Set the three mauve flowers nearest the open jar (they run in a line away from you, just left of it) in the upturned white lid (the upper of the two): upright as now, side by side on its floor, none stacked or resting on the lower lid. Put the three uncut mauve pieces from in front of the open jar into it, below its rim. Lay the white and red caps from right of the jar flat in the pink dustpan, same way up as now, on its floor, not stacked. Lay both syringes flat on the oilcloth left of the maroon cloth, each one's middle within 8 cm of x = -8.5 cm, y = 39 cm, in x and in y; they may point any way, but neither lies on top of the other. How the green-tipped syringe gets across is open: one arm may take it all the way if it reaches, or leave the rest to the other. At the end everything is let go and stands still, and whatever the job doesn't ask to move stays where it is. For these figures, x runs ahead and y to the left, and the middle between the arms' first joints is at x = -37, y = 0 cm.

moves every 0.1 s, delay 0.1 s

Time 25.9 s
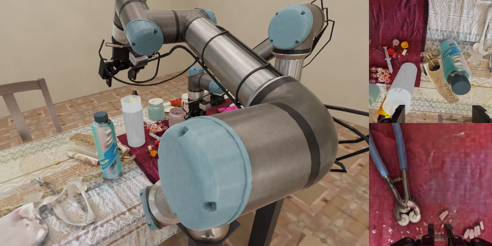C531 R512658503500600500421500438017 L444570432470588537426502433087

R459450562500482500490
R458451562500482500490
R461454559500483500490
R463457555500484500490
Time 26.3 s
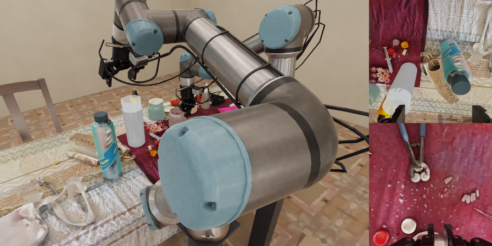C531 R502646518500600500432500427017 L444570432470588537426502433087

R474468540500488500490
R483478527500492500490
R491487515500495500490
R495493508
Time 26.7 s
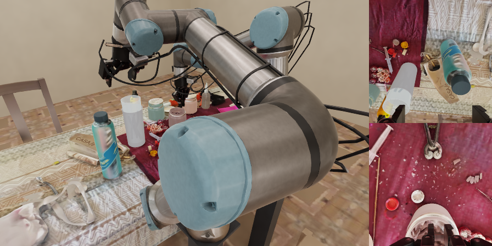C531 R495638529500600500440500420017 L444570432470588537426502433087

R498496504
R499498502
hold
hold
